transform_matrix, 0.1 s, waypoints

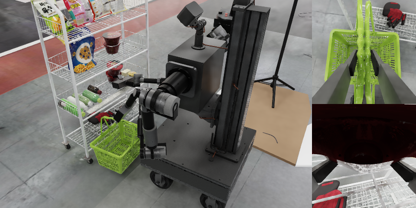R 847 -278 395, 91 -30 -28, -31 -95 1, 82. L 515 123 393, 49 3 -87, 7 -100 1, 22. Base. Camera -426 1233 1505, 42 -71 -56, -86 -51 0
right matrix: 0.266 -0.306 0.914 0.847 -0.079 -0.952 -0.296 -0.278 0.961 0.007 -0.278 0.395; gripper: 0.082
left matrix: 0.867 0.066 0.493 0.515 0.061 -0.998 0.027 0.123 0.494 0.007 -0.869 0.393; gripper: 0.022
base: 0.000 0.000 0.000

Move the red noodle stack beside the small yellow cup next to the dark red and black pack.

right matrix: 0.266 -0.306 0.914 0.848 -0.079 -0.952 -0.296 -0.278 0.961 0.007 -0.278 0.396
left matrix: 0.864 0.065 0.499 0.515 0.061 -0.998 0.025 0.123 0.500 0.009 -0.866 0.393; gripper: 0.017
